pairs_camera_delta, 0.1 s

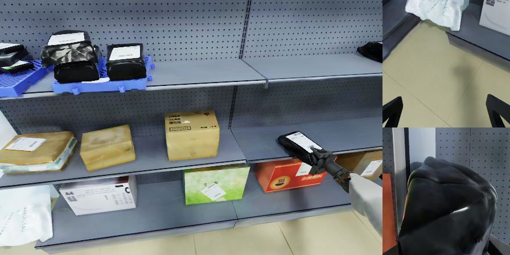R 606 128 953, -38 -53 76, 0 -82 -58, 52. L -489 533 536, -60 19 78, 72 -29 63, 90. Base. Head -44 37. Camera 275, 0 -80 -60

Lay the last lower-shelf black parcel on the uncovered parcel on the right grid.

R: position x=+3 y=-18 z=-17 rotation rx=+0.1 ry=+0.1 rz=+0.2 grip=-41 | L: position x=+0 y=+0 z=+0 | base forward=+0 left=+0 turn_left=+0.0
